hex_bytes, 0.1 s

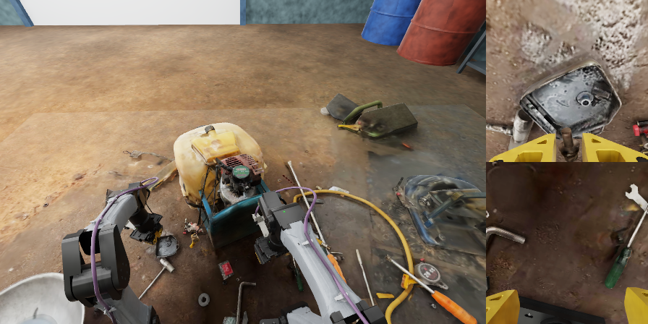R 100 693 279, -1 100 7, 91 -2 42, 58. L -320 777 363, 10 99 -3, 33 0 94, 12. Camera 1106, 1 72 70, 100 -1 0

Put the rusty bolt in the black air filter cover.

7E687F8157EF8118445F87FF80C8367FF8057F7FFF
